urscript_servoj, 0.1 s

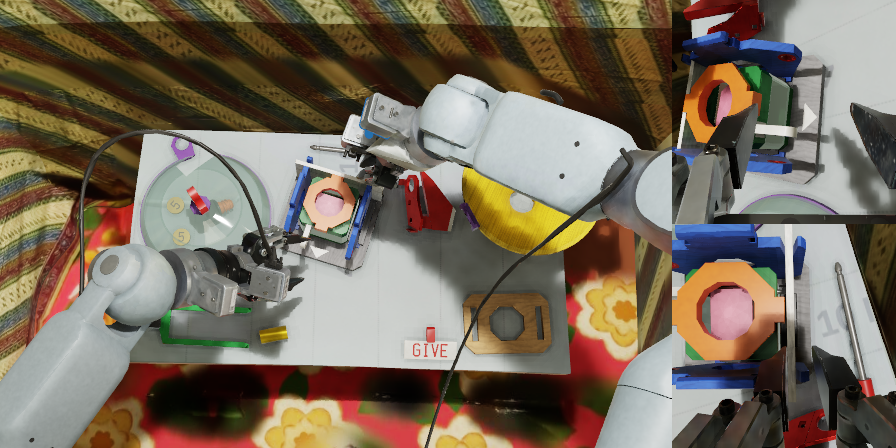R joints 32 71 -105 75 78 -20 -24, 534 -13 114, 8 36 -93, 98 -20 1, 18. L joints 64 -51 -7 -108 26 2 53, 395 65 103, 32 -63 -71, -87 10 -48, 60. Camera 117 -5 1316, 27 2 -96, 7 -100 0
servoj([0.5588, 1.2433, -1.8394, 1.3169, 1.3691, -0.3559, -0.4210]) # right
rq_move(210) # right
servoj([1.1208, -0.8978, -0.1148, -1.8817, 0.4456, 0.0382, 0.9208]) # left
rq_move(104) # left

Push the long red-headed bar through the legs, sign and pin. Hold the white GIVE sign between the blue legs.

servoj([0.6171, 1.2772, -1.8879, 1.3079, 1.2220, -0.2795, -0.5092]) # right
rq_move(190) # right
servoj([1.1367, -1.0025, -0.0126, -1.9233, 0.5257, 0.2065, 0.9331]) # left
rq_move(105) # left
